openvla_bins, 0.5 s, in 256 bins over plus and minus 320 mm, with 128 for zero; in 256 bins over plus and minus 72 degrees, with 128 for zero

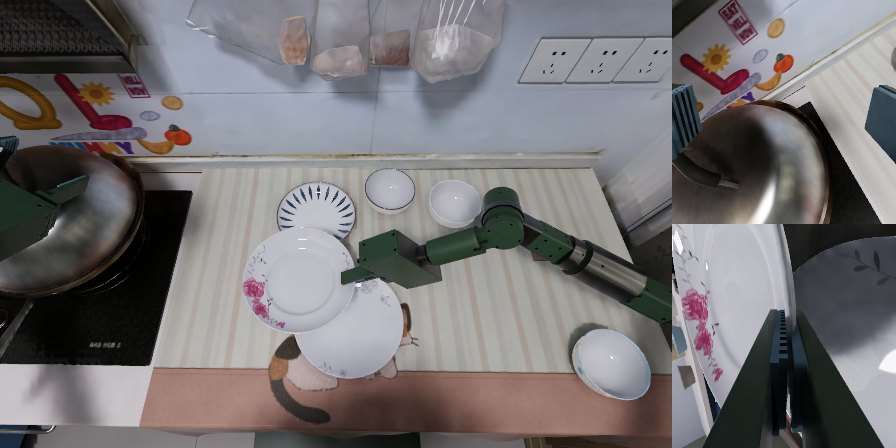R 24 101 663, -77 31 55, 64 37 68, 2. L -370 -72 443, 5 -39 92, 85 51 17, 86. Camera 718, -1 -49 -87

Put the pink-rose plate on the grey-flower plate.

160 145 127 127 117 108 0 128 128 128 128 128 128 255
